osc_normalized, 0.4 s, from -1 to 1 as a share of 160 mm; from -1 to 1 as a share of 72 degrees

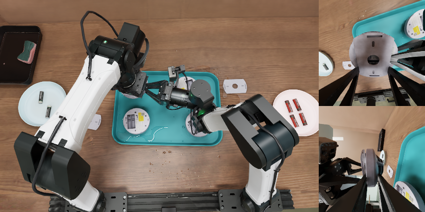R 356 78 148, 29 96 -2, 10 -5 -99, 23. L 346 126 176, 12 1 -99, -29 -95 -4, 60. Camera 63 35 809, 33 0 -94, -3 -100 -1

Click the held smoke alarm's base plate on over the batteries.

[-0.005, 0.004, -0.005, 0.002, -0.005, 0.003, 1.00, -0.018, 0.009, -0.153, 0.019, 0.057, 0.001, 0.58]
